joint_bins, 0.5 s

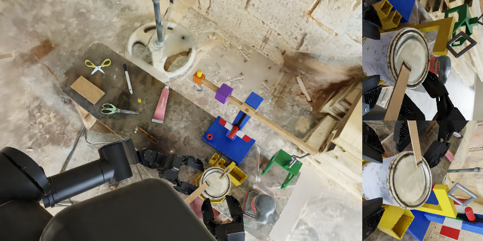R joints 2 -48 65 -99 -26 -8 -15, 261 -60 97, 61 61 -52, 70 -71 -1, 59. L joints 14 26 -24 -94 -6 0 -41, 280 25 97, 28 -80 -53, -94 -34 1, 59. Camera 148 18 995, 29 21 -93, 58 -81 0

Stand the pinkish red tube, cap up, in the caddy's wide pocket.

128 128 128 128 128 128 128 178 128 128 128 126 127 131 128 198
